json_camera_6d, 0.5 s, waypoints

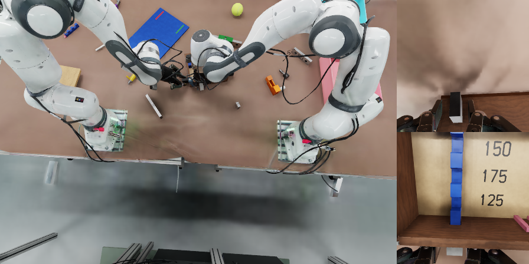R 17 -248 1090, 1 37 93, 98 -19 6, 34. L -78 -284 1086, 70 8 71, -10 -97 22, 37. Camera 1035, 0 -22 -98
{"right": {"position": [0.017, -0.248, 1.090], "rotation": [-0.198, -0.911, 0.362, 0.980, -0.188, 0.064], "gripper": 0.034}, "left": {"position": [-0.078, -0.284, 1.086], "rotation": [-0.709, 0.223, 0.669, -0.102, -0.971, 0.215], "gripper": 0.037}}

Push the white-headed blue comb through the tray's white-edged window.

{"right": {"position": [0.017, -0.251, 1.088], "rotation": [-0.196, -0.914, 0.354, 0.981, -0.183, 0.071], "gripper": 0.033}, "left": {"position": [-0.080, -0.285, 1.081], "rotation": [-0.706, 0.227, 0.671, -0.106, -0.970, 0.217], "gripper": 0.038}}
